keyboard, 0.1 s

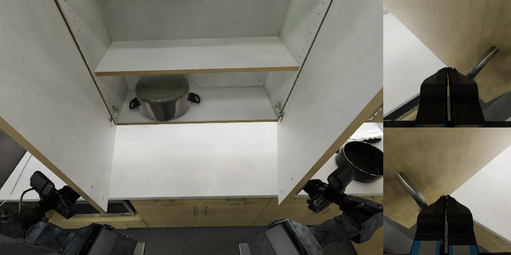R 381 658 308, -42 58 70, 85 -4 53, 0. L -409 655 294, 44 57 70, 84 2 -54, 0. Camera 1077, -2 74 67, 100 3 0

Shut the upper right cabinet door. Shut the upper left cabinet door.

R> a12 w5 q1 L> d14 w5 e1
